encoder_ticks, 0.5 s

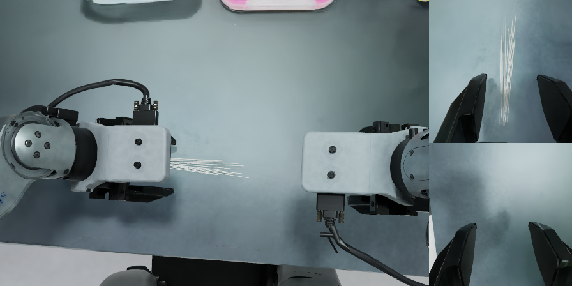R joints -38 -64 38 -45 -3 65 71, 185 -138 82, 1 25 -97, 100 -5 -1, 45. L joints -30 57 -44 -19 -18 26 -48, 187 48 28, -4 -69 -72, -100 2 4, 45. Camera 150 6 717, 9 -1 -100, 3 -100 1
1613,1324,2475,1532,2014,2788,2858,45,1705,2695,1550,1833,1849,2342,1501,45

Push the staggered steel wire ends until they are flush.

1613,1324,2475,1532,2014,2788,2858,45,1706,2699,1562,1839,1841,2307,1497,44
